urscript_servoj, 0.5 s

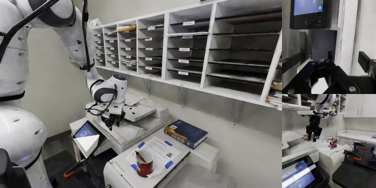R joints 13 11 4 -145 35 157 75, 447 162 136, 1 27 -96, 100 -2 0, 52. Camera 11 -460 616, 70 63 -34, 67 -74 -1
servoj([0.2335, 0.1921, 0.0699, -2.5233, 0.6065, 2.7484, 1.3132])
rq_move(103)

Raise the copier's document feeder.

servoj([0.3444, 0.4056, 0.0958, -2.3661, 0.6113, 2.8555, 1.4912])
